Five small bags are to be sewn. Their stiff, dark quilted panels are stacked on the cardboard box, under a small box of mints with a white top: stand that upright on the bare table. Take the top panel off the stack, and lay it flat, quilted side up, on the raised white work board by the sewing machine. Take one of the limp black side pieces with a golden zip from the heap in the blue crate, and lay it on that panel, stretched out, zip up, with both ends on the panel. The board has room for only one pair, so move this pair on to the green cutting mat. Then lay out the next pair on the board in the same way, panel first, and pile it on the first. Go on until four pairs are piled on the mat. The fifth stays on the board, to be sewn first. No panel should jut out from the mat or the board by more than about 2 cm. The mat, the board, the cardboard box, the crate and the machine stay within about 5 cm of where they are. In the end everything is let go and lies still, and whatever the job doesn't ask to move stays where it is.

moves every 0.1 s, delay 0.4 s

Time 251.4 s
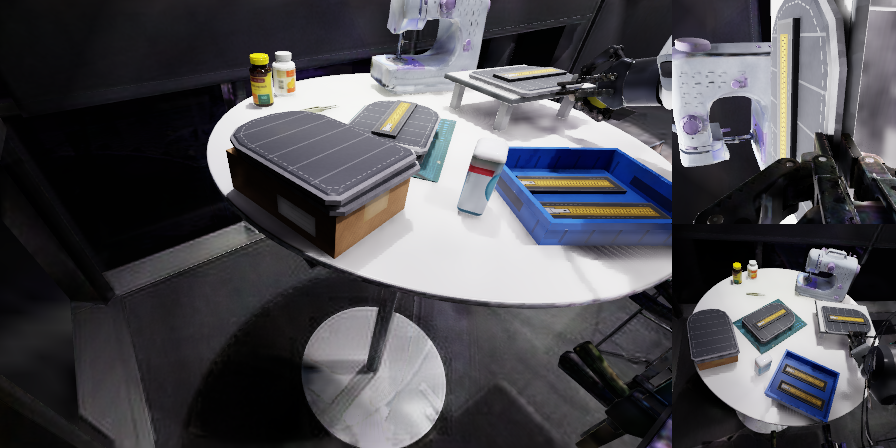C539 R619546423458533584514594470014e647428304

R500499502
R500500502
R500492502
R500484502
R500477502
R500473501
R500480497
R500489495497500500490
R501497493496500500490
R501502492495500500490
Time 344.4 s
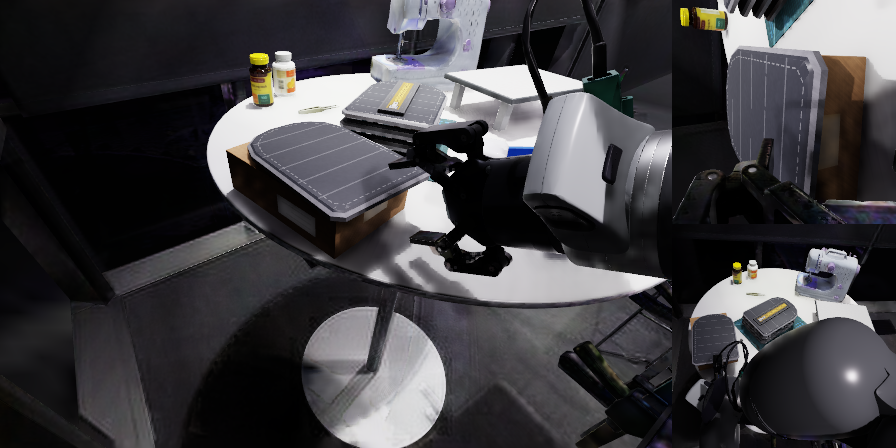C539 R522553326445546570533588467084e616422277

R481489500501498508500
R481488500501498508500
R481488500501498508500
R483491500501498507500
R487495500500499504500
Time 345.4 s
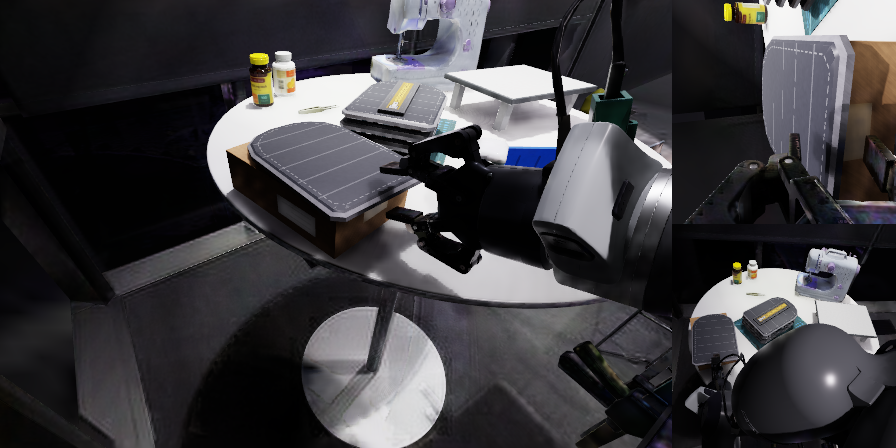C539 R517549326439533572522595476050e613423278

R502500501
R502499501
R502499501
R502499501
R502499501
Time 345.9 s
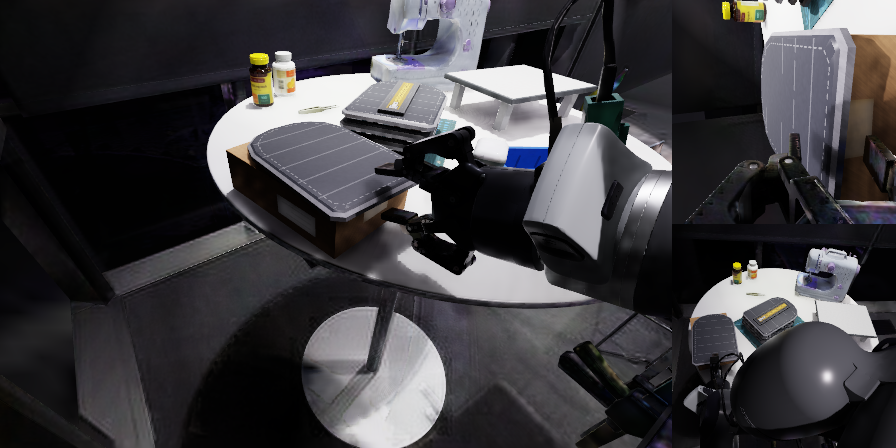C539 R517550327439533572521594475050e612424278

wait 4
R501499499500500500460
R501499499500500500460
R501499499500500500460
R501499500500500500464
R501499500500500500474
R501499500500500500485
R501499500500500500485
R501499500500500500485
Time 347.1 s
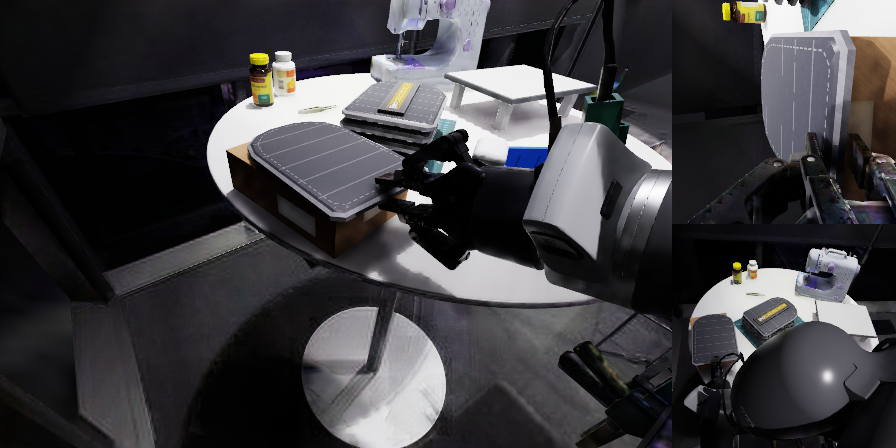C539 R517550327439533572521594475021e612424278

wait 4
R500491500
R500483500
R500477500
R501473500
R502479500
R502487499
R502494499
R502499499
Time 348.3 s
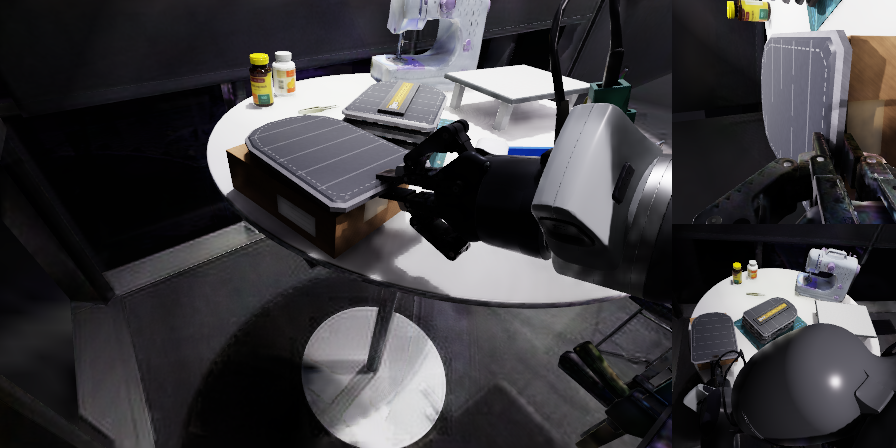C539 R516546327438533571521595475016e614422276

hold
hold
hold
hold
hold
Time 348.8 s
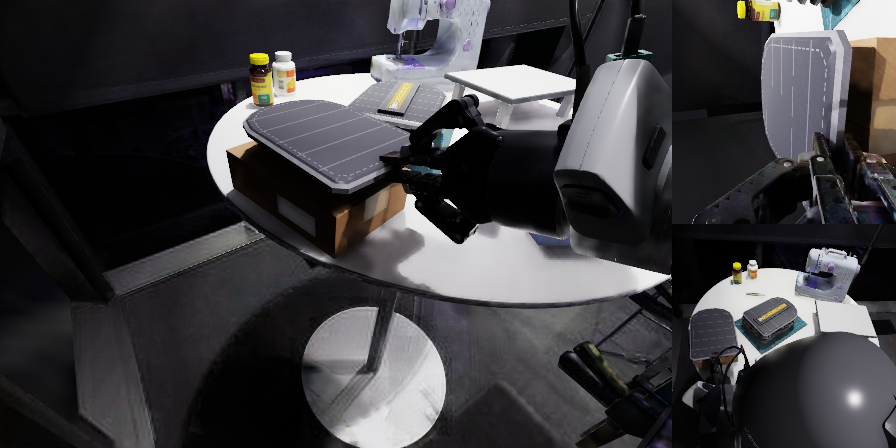C539 R517542327438532571521595476016e617420272

hold
hold
hold
hold
hold
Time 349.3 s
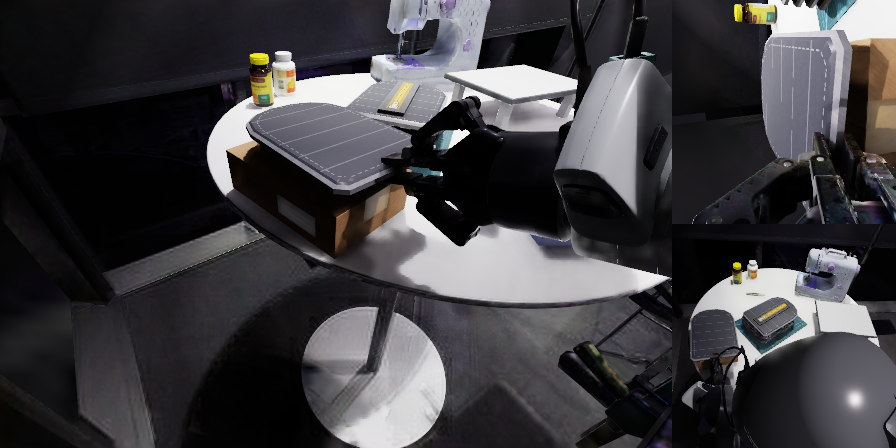C539 R517542326439533572521594475016e617420272

hold
R505496510500504500490
R512492519500508500490
R520487529500511500490
R524483535499513500490
R527481538499515500490
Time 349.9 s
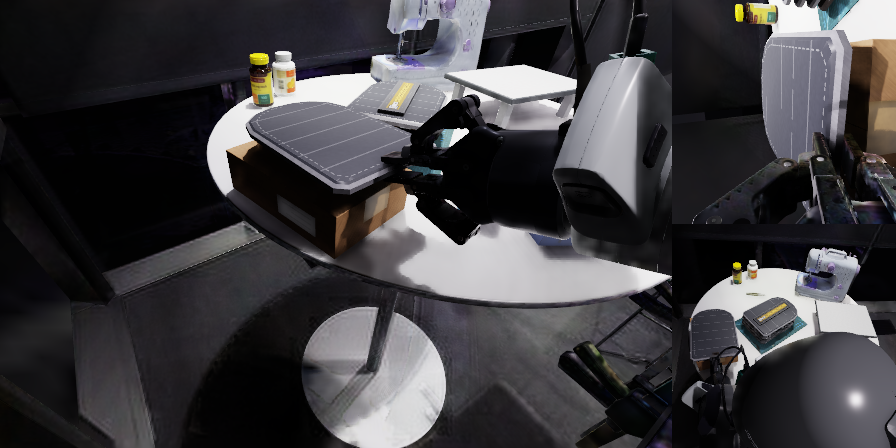C539 R517542327439533572521594475016e618420272

R528480539499515500490
R528481539500515500490
R529483539500515500490
R521489528500511500490
R521490528499511500490
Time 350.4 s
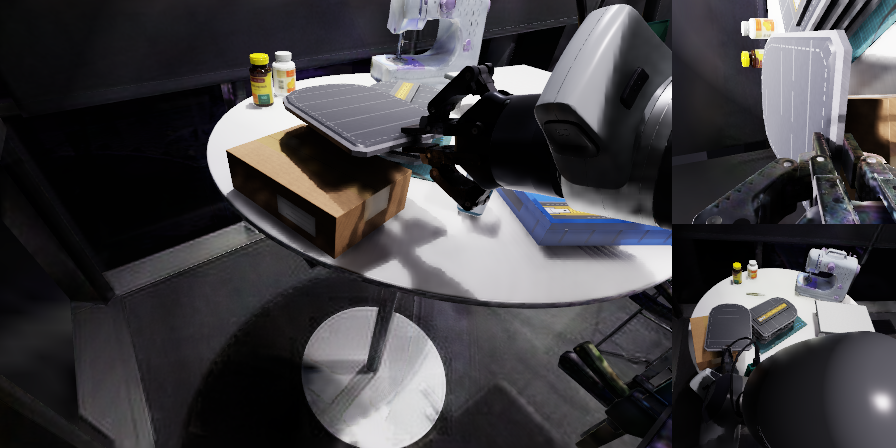C539 R525537338451534581517594471016e621418270

R523490531499512500490
R527489536499514499490
R521492529499510499490
R521492530499510499490
R523492532499512500490
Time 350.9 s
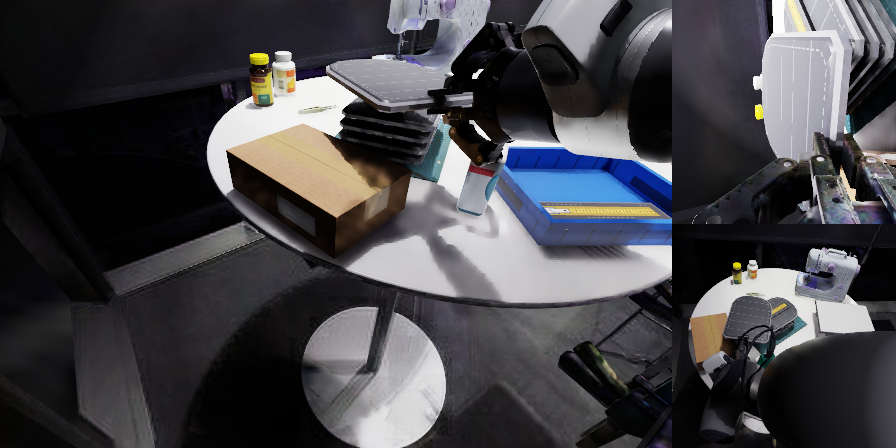C539 R534531350466534588511594468016e624417268

R527491537499514500490
R521494529500511499490
R522494531500511499490
R525495533500512499490
R529495538500515499490
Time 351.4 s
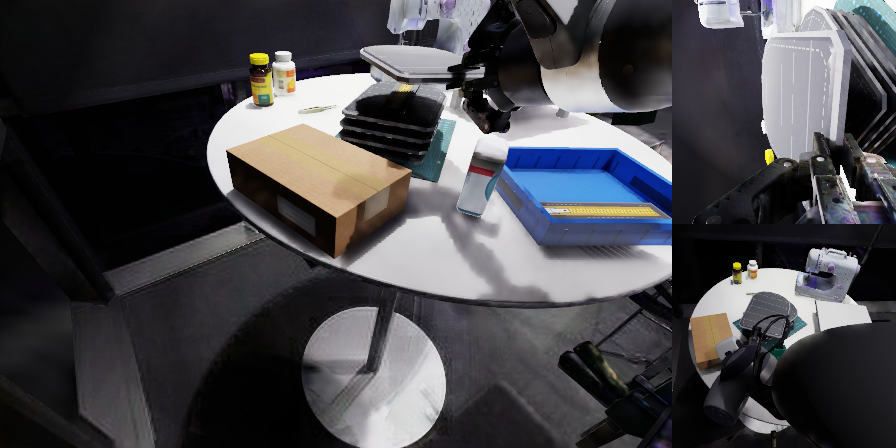C539 R541527360478535591506594465016e626416269

R523497531500512498490
R523499533500512498490
R524501535500513498490
R529502541500516498490
R522505533500512498490
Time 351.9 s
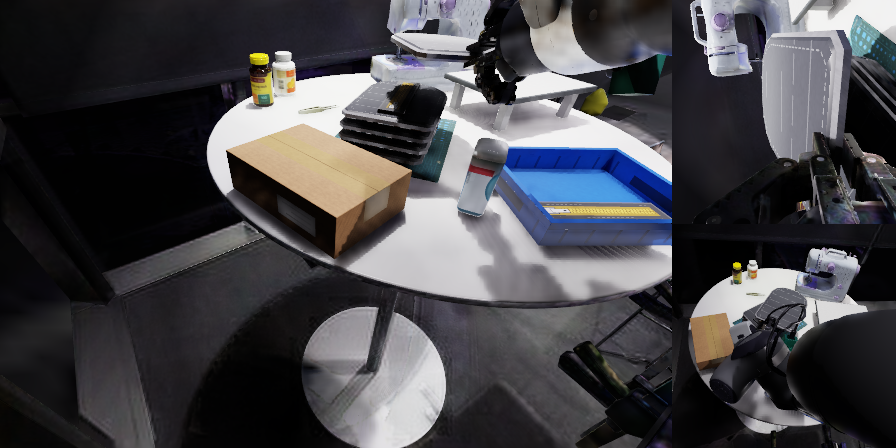C539 R550523372494537593499593463016e627416270

R523507535500513497490
R525508537500514497490
R529508542499516497490
R522509534499513497490
R523511535499513497490
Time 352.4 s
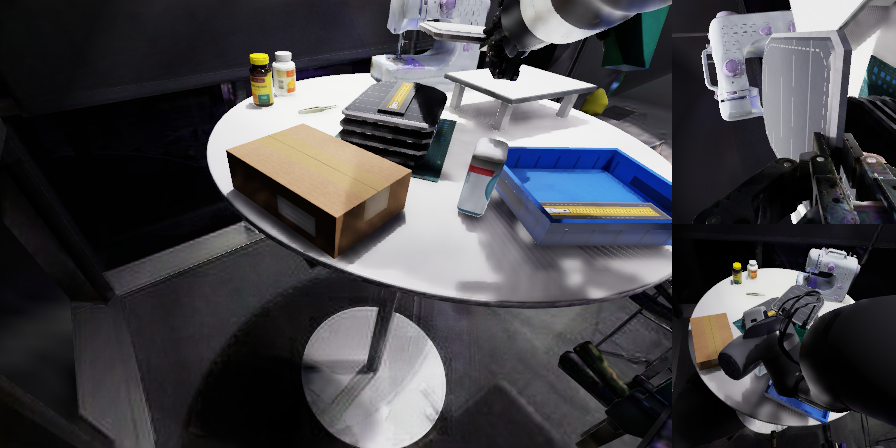C539 R559520383507537592493593463016e627417274

R525512537500515497490
R529512541500517497490
R523513533499513497490
R523516535499513497490
R526517537499515497490
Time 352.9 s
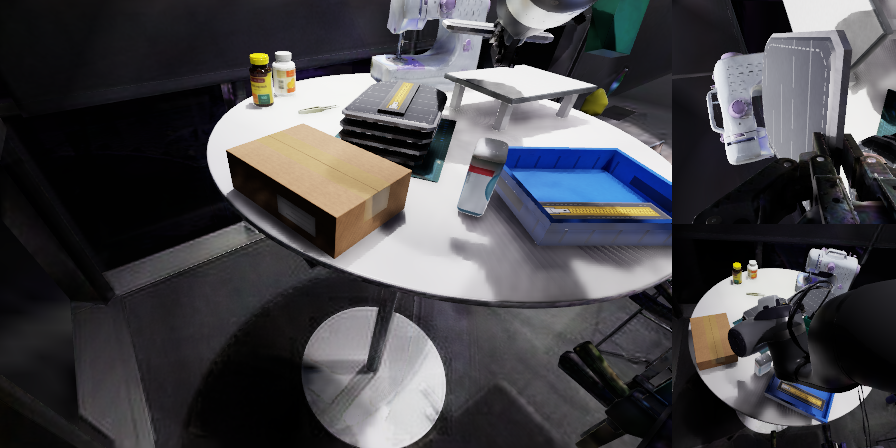C539 R566519394520539590488592463016e626419279

R530518541499518496490
R523518533499514496490
R523522534499514496490
R524526534499515496490
R528528538499518496490
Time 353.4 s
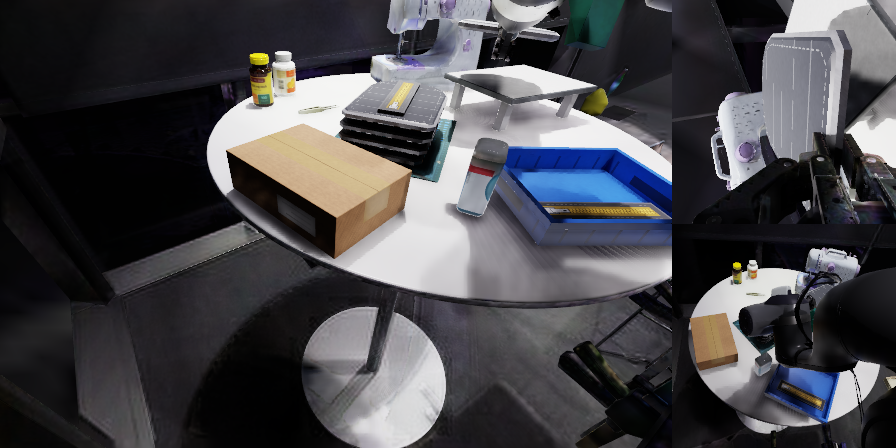C539 R575520406536540585481592465016e624423288

R522525531499514496490
R521529531498515496490e480534534
R521532530498515496490e479537533
R521532529499516495490
R517529525499513495490
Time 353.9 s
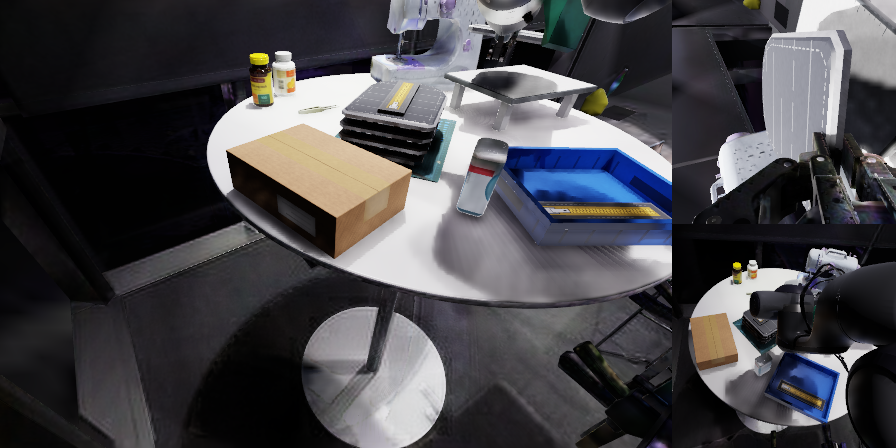C539 R583523418549541577475591468016e621429298

R512530518500510495490
R509529512500508494490
R508527508500507494490
R508524505500506494490
R507521504500505494490
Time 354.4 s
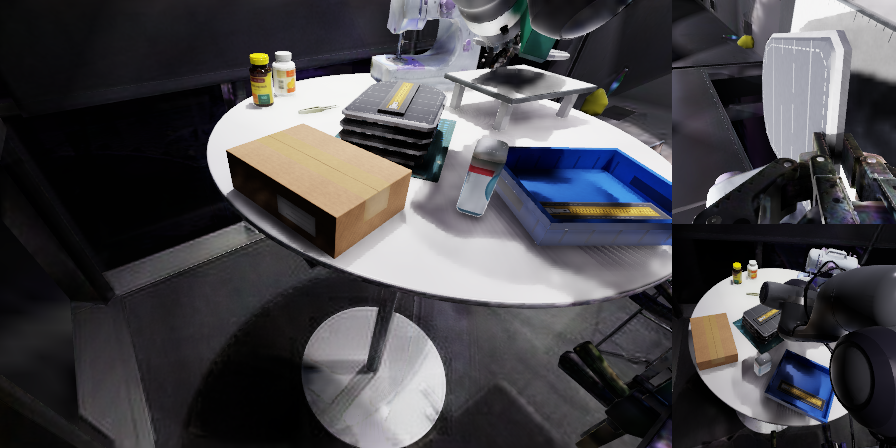C539 R590530428560543567468590470016e618438307

R507519502501504494490
R507518501501504494490
R507518499501504494490
R507519498501503494490
R506516498501503495490
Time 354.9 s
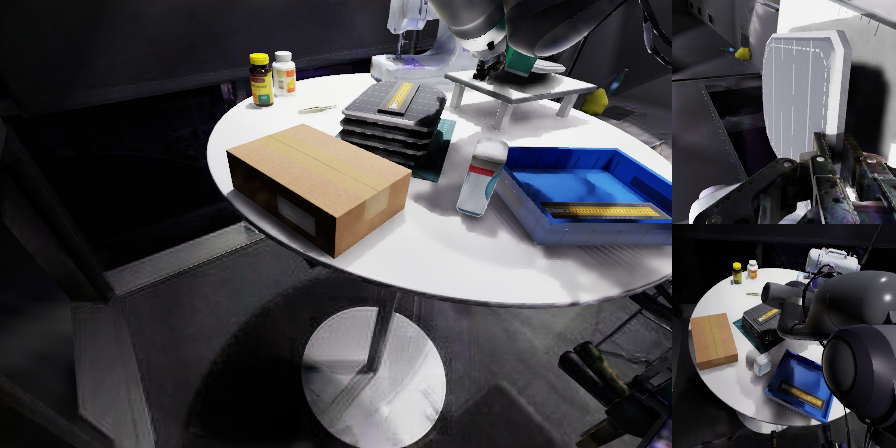C539 R591537431563544564467590471016e616444312

R507513498502503495490
R507513498501503495490
R507513498501503495490
R507513498501503495490
R507513498501503495490
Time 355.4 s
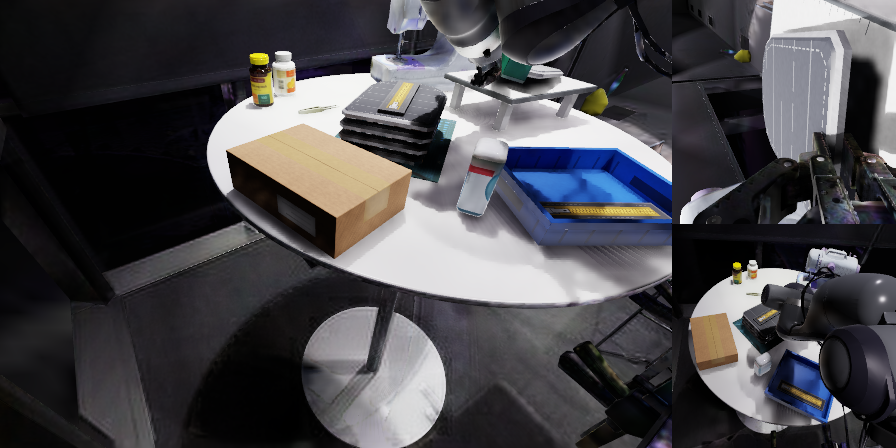C539 R591539432563544564468590470016e615446313

R505512498501503496490
R503509499501502497490
R502506500
R502503500
R502501500
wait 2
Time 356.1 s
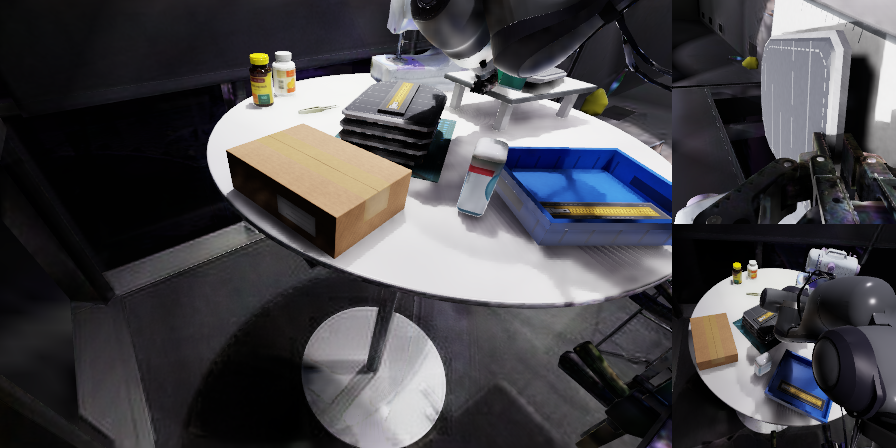C539 R592542431567540562471591471016e613448314

hold
hold
R500499500500499501514
R500499500500499501511
R500499500500499501511
hold
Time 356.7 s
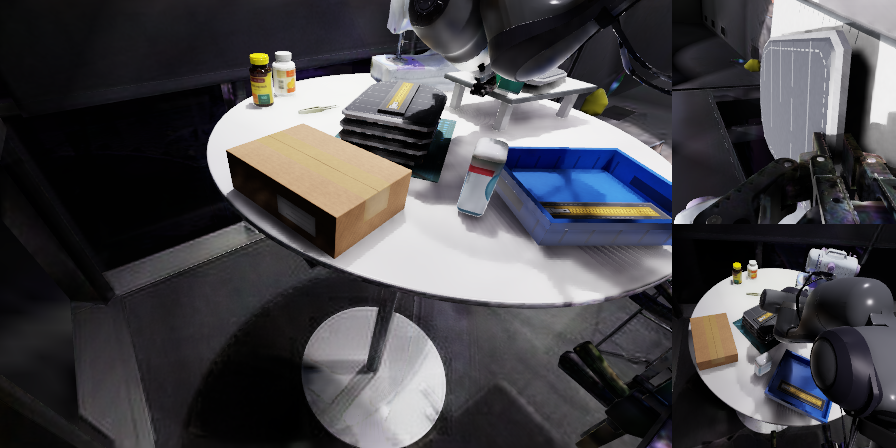C539 R593543431568540562471592472016e612449314

R499499499
R499498498
R499498498
R499498499
R500497499
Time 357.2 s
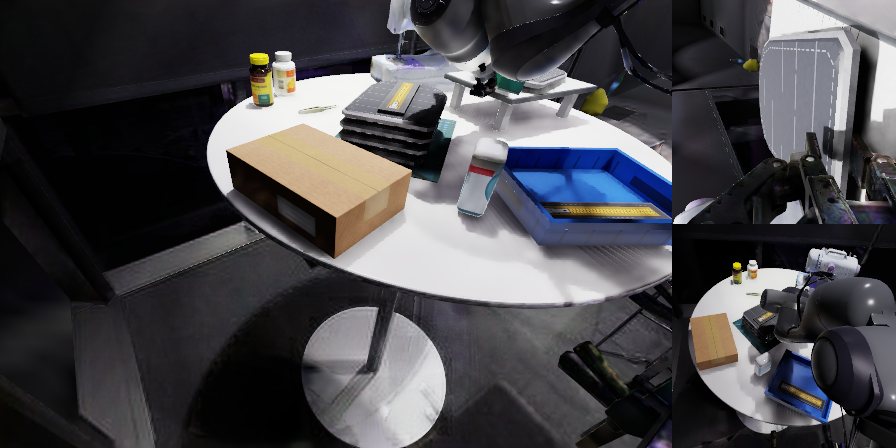C539 R593543431567540562471592472027e612449315

R500497500
R501497500
R500499500498500503500
R500500500495500506500
R496501496494500506500
